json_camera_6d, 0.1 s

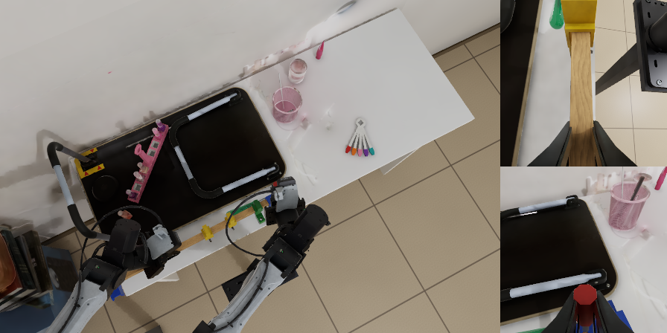R 70 58 1105, -22 -69 69, 97 -21 10, 14. L -204 224 1117, 63 0 77, 48 78 -40, 16. Camera 1249, 0 -26 -97
{"right": {"position": [0.070, 0.058, 1.105], "rotation": [-0.078, -0.691, -0.719, 0.972, -0.212, 0.098], "gripper": 0.014}, "left": {"position": [-0.204, 0.224, 1.117], "rotation": [0.608, -0.621, -0.495, 0.478, 0.783, -0.397], "gripper": 0.016}}

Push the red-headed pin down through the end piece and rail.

{"right": {"position": [0.068, 0.061, 1.113], "rotation": [-0.076, -0.678, -0.731, 0.970, -0.220, 0.103], "gripper": 0.008}, "left": {"position": [-0.205, 0.222, 1.116], "rotation": [0.608, -0.621, -0.494, 0.486, 0.784, -0.387], "gripper": 0.000}}
